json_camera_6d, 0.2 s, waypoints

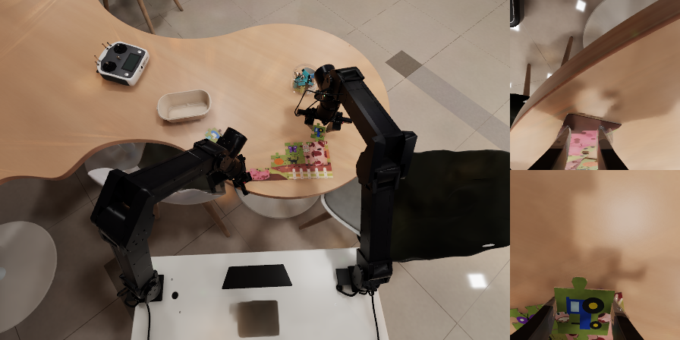R 219 -140 876, 0 38 93, 97 21 -8, 45. L -31 16 850, 33 25 91, -36 -86 37, 23. Camera 805, -1 -39 -92
{"right": {"position": [0.219, -0.140, 0.876], "rotation": [0.226, -0.901, 0.369, 0.974, 0.210, -0.085], "gripper": 0.045}, "left": {"position": [-0.031, 0.016, 0.850], "rotation": [-0.871, 0.453, 0.191, -0.364, -0.855, 0.369], "gripper": 0.023}}

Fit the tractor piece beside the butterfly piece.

{"right": {"position": [0.153, -0.129, 0.876], "rotation": [0.502, -0.799, 0.332, 0.865, 0.461, -0.197], "gripper": 0.038}, "left": {"position": [-0.031, 0.017, 0.850], "rotation": [-0.869, 0.456, 0.193, -0.366, -0.854, 0.370], "gripper": 0.022}}
